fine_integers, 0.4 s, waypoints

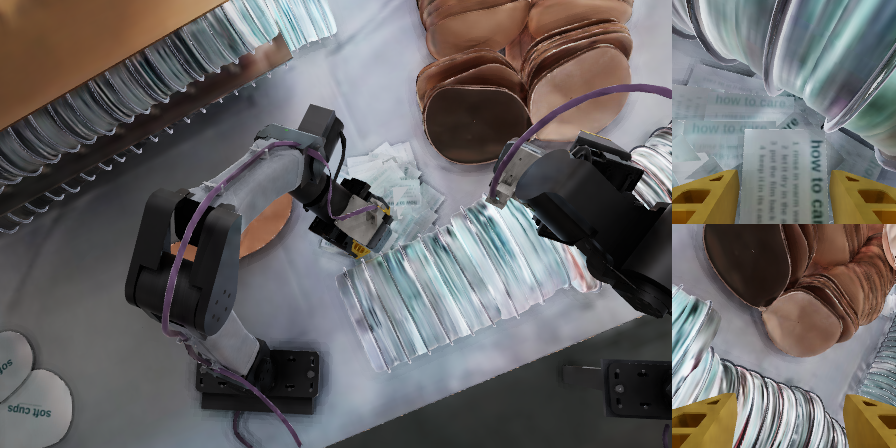R 249 -120 254, 66 6 -75, 71 -39 59, 49. L 218 129 35, -34 -55 -77, -84 54 -1, 42. Camera 39 21 932, 21 18 -96, 4 -98 -18
24913,-12005,25421,21926,14938,8745,4888,21758,12950,3484,12006,-21882,4438,4239

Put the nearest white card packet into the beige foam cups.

24886,-12032,25400,21928,14943,8735,4954,23553,21461,7822,17612,-19337,5575,3682
